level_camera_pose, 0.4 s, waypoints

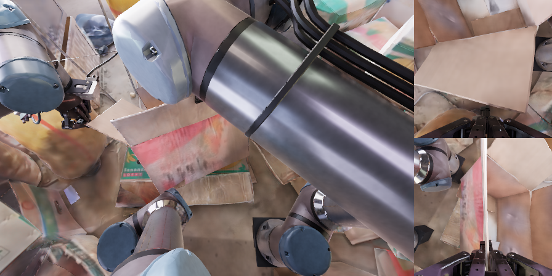R -30 365 294, -4 100 -6, -42 4 91, 5. L -380 455 265, -13 99 -7, 2 -7 -100, 0. Camera 941, -2 90 43, 100 2 0
R492591324496600494458504591005 L405614316487599493502493400000

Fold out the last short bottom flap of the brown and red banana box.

R493591323496600494458503591000 L419605323489599491502492400000
